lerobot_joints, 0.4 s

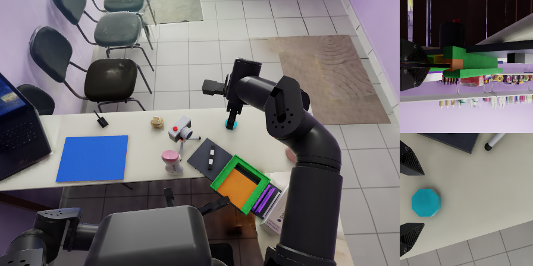R joints 73 -163 -40 -62 -67 37 47, 569 -222 53, 0 0 -100, 95 -31 0, 72. L joints -36 31 -107 -103 125 -25 -26, 246 -173 29, 36 -93 0, 1 0 100, 5. Camera 81 -72 919, 45 -2 -89, -4 -100 0
{"right_j1.pos": 72.7, "right_j2.pos": -162.6, "right_j3.pos": -39.9, "right_j4.pos": -62.1, "right_j5.pos": -67.3, "right_j6.pos": 36.6, "right_j7.pos": 47.3, "right_grip.pos": 69, "left_j1.pos": -35.6, "left_j2.pos": 31.5, "left_j3.pos": -106.7, "left_j4.pos": -102.5, "left_j5.pos": 124.7, "left_j6.pos": -24.9, "left_j7.pos": -25.9, "left_grip.pos": 5}

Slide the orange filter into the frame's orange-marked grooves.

{"right_j1.pos": 72.7, "right_j2.pos": -162.6, "right_j3.pos": -39.9, "right_j4.pos": -62.1, "right_j5.pos": -67.3, "right_j6.pos": 36.6, "right_j7.pos": 47.3, "right_grip.pos": 70, "left_j1.pos": -36.1, "left_j2.pos": 30.4, "left_j3.pos": -106.2, "left_j4.pos": -101.4, "left_j5.pos": 125.4, "left_j6.pos": -24.4, "left_j7.pos": -25.7, "left_grip.pos": 0}
